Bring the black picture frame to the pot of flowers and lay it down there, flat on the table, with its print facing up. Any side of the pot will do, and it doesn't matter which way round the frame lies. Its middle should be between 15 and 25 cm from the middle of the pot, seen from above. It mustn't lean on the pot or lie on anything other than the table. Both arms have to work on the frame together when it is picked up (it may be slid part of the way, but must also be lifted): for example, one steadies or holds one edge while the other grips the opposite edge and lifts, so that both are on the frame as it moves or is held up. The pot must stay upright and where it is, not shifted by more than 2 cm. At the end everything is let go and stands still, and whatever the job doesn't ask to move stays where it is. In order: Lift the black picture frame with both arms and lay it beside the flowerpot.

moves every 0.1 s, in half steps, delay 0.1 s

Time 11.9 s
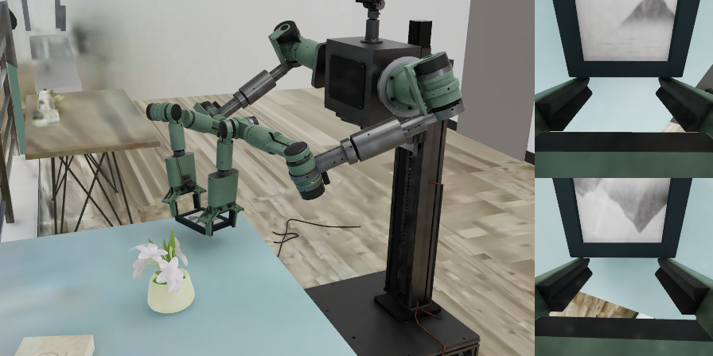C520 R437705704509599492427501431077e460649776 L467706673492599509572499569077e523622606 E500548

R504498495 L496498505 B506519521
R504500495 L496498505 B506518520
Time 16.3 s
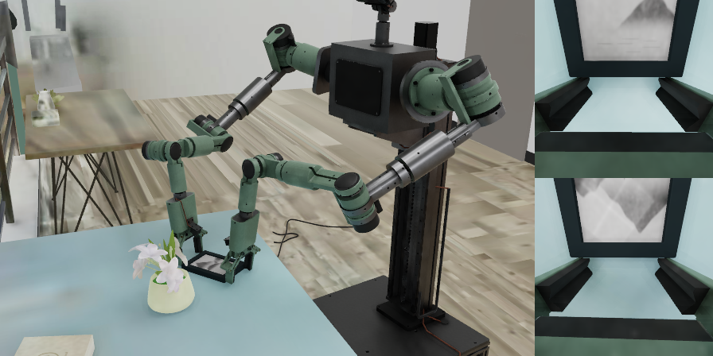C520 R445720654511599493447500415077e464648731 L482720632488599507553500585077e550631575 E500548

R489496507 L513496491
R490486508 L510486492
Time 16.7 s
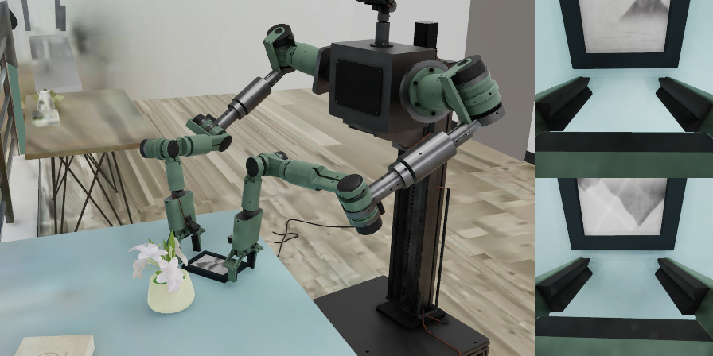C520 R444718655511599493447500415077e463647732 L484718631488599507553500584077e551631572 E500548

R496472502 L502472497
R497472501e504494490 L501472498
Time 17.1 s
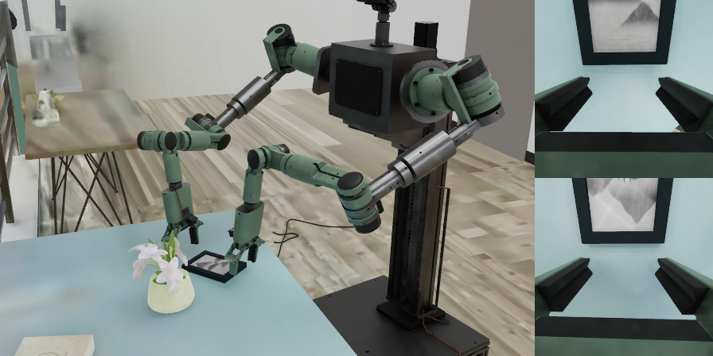C520 R442712656511599493447500415077e462646731 L485712630488599507554500584077e551628570 E500548

R498472503 L502472497
R496472502 L503472499
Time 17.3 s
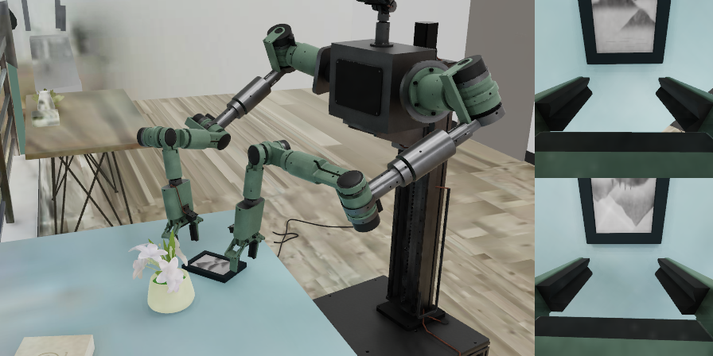C520 R442710656512599493447500415077e462646731 L485710630488599507554500584077e550627570 E500548

R497472501 L501472498
R497472501 L501472498
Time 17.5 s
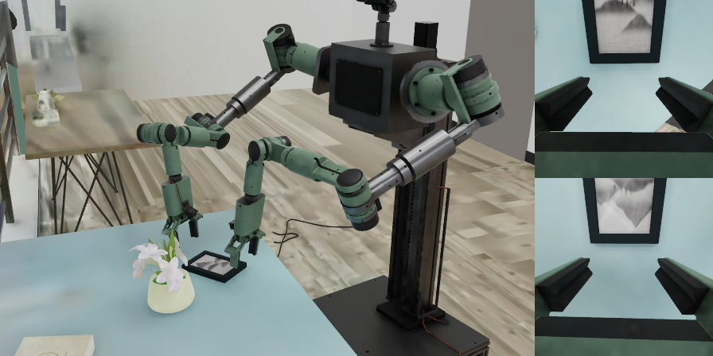C520 R442706656512599493448500415077e462645730 L485706630488599507554500584077e550626569 E500548

R497474501 L501474498
R499486502 L501486498
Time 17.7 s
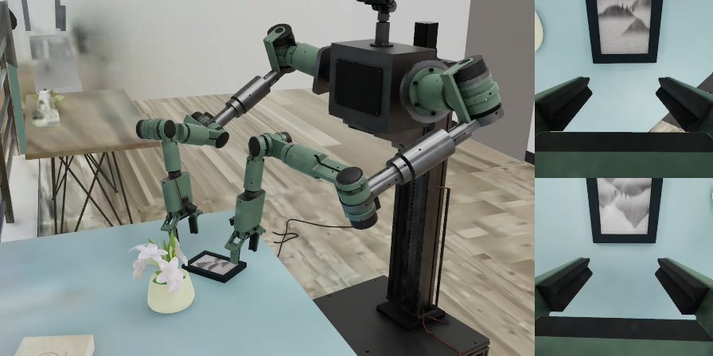C520 R442704656512599493448500415077e461644730 L485704630488599507554500584077e549625568 E500548

L500496500
hold
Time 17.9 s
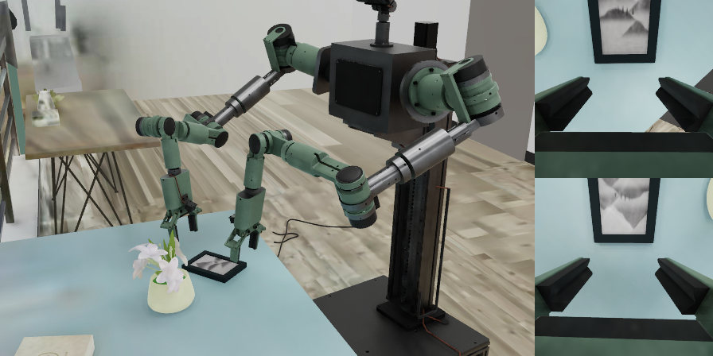C520 R442703656511599493448500415077e461644730 L485703630488599507554500584077e549624568 E500548

hold
hold
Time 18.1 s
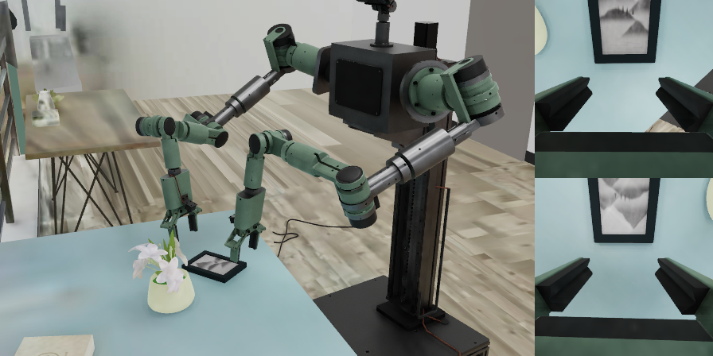C520 R442703656511599493448500415077e461644730 L485703630488599507553500584077e549624568 E500548

hold
hold
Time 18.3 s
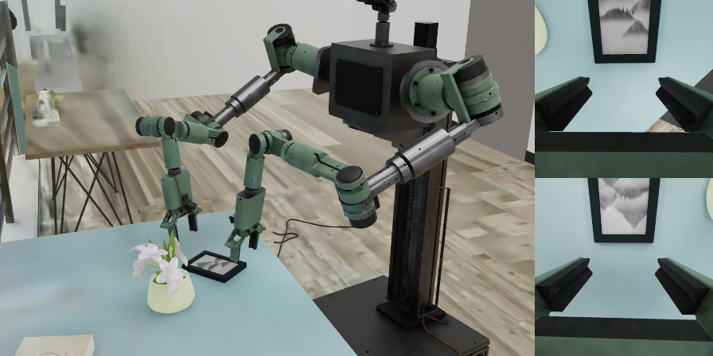C520 R442703656511599493448500415077e461644730 L485703630488599507553500585077e549624568 E500548

hold
hold
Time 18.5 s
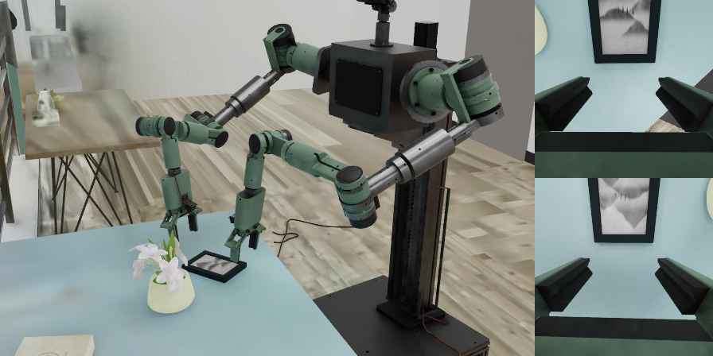C520 R442703656511599493448500415077e461644730 L485703630488599507553500585077e549624568 E500548

hold
hold
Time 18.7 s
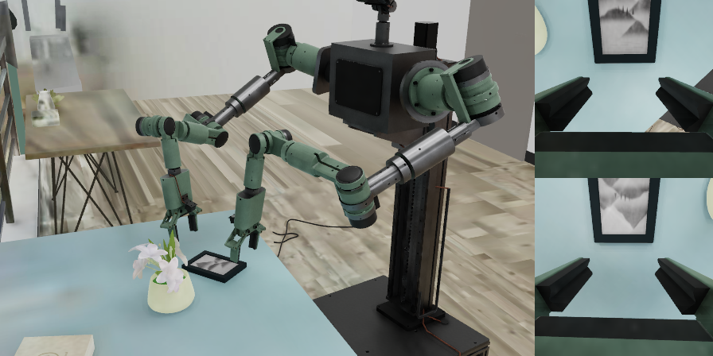C520 R442703656511599493448500415077e461644730 L485703630488599507553500585077e549624568 E500548

hold
hold
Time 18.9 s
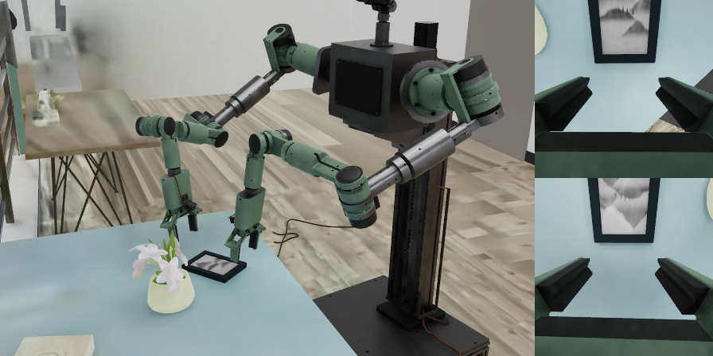C520 R442703656511599493448500415077e461644730 L485703630488599507553500585077e549624568 E500548

hold
hold
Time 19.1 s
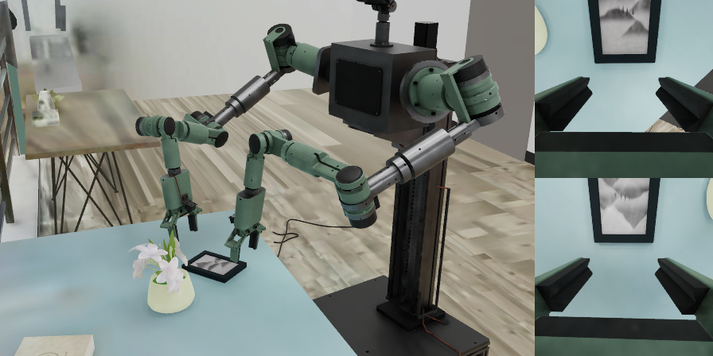C520 R442702656511599493448500415077e461644730 L485703630488599507553500585077e549624568 E500548

done
